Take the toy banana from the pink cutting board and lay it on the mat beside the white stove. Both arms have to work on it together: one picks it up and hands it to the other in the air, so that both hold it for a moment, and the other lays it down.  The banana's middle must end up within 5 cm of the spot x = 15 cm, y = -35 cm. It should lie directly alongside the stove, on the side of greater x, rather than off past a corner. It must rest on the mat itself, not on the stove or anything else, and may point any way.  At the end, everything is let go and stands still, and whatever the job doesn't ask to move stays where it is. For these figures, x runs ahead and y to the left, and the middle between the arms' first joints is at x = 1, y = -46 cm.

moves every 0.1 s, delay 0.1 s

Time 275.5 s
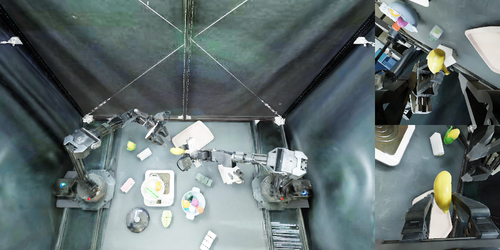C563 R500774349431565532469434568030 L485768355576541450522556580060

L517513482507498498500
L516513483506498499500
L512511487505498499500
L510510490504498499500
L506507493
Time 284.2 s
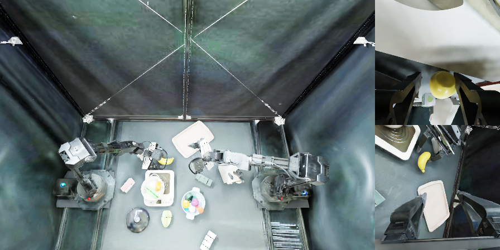C563 R512762343431565532469434568060 L476803340566573483526498596046

hold
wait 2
L497490499
L493479500
L486459504
L481444508
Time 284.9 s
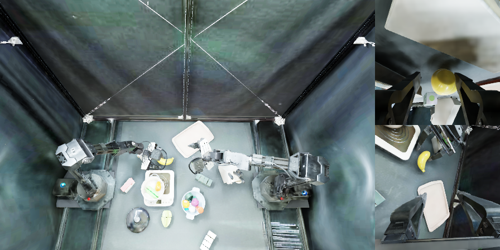C563 R512762343431565532469434568060 L474800338565574482527499596047

L482447511
L485457510
L493473509
L499483508
L502490508
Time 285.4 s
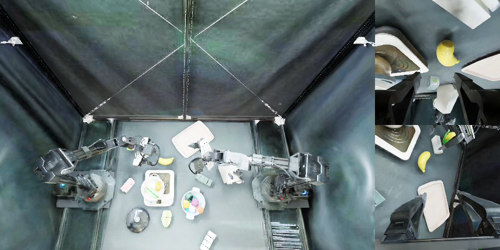C563 R512762343431565532469434568060 L468785339565574482528500596047

L503491509501498498500
L504491508501498497500
L504492508501498497500
L503493507
L502496504
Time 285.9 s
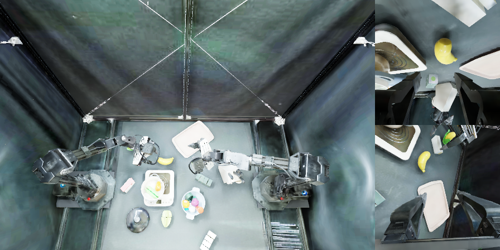C563 R512762343431565532469434568060 L468783340566573483527499596047

L501498502
hold
hold
hold
hold
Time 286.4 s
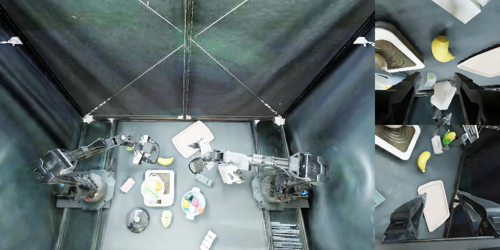C563 R512762343431565532469434568060 L468782341566573483526498596047

hold
hold
hold
hold
hold
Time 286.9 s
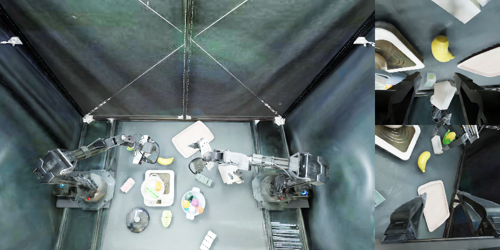C563 R512762343431565532469434568060 L468782341567573483526498596047

hold
hold
hold
hold
hold
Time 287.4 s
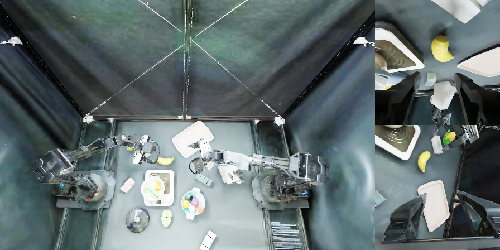C563 R512762343431565532469434568060 L468782341567573483526498596047

done
